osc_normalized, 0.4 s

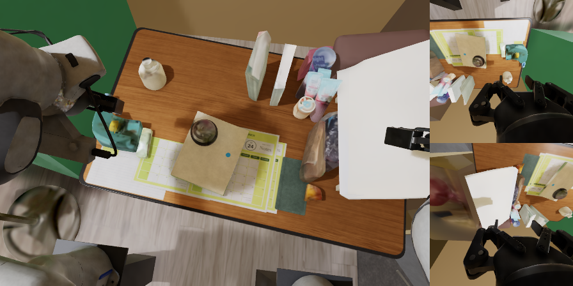R 343 -352 372, 45 1 -90, -2 100 0, 88. L 364 241 301, 30 -2 -95, 11 99 2, 65. Camera 128 -28 856, 31 4 -95, 13 -99 0

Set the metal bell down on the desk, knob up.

[0.000, 0.000, 0.000, 0.000, 0.000, 0.000, -1.00, 0.135, -0.519, -0.316, 0.031, 0.196, -0.111, -0.20]
